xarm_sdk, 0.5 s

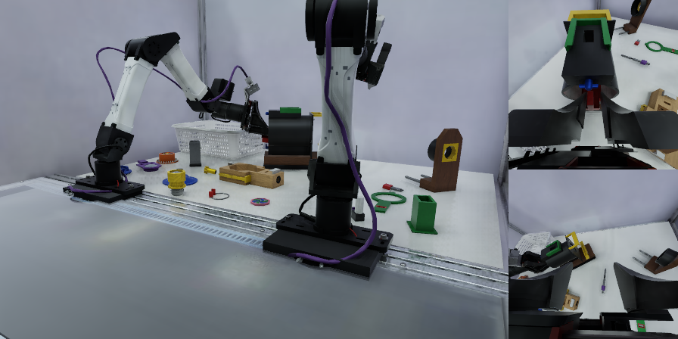R 390 -216 294, 97 13 -22, 7 -96 -26, 86. L 469 87 126, 44 -88 -19, -89 -45 0, 28. Camera -598 -497 284, 83 50 -23, 51 -86 0
right.set_servo_cartesian([390.1, -216.3, 293.7, -130.1, -70.3, -43.9])
right.set_gripper_position(850)
left.set_servo_cartesian([469.2, 86.6, 126.2, -179.6, -78.8, -63.6])
left.set_gripper_position(275)

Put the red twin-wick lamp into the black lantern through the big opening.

right.set_servo_cartesian([390.2, -216.4, 294.0, -130.1, -70.3, -44.0])
left.set_servo_cartesian([469.2, 91.2, 127.3, -176.8, -84.8, -65.6])
left.set_gripper_position(277)
